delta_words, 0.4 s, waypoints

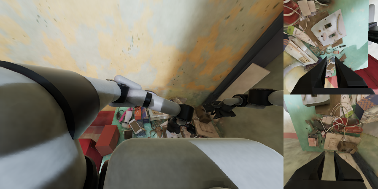R 463 479 277, 0 100 0, -1 0 100, 26. L 190 546 217, 0 100 -2, -38 -2 -93, 22. Base. Camera 762, 0 72 70, 100 -1 0

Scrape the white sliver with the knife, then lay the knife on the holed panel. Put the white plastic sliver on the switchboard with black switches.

R right 0 tipaway 0 open 1 L left 26 up 22 away 3 tipaway 1 ccw 1 open 2 B500500500
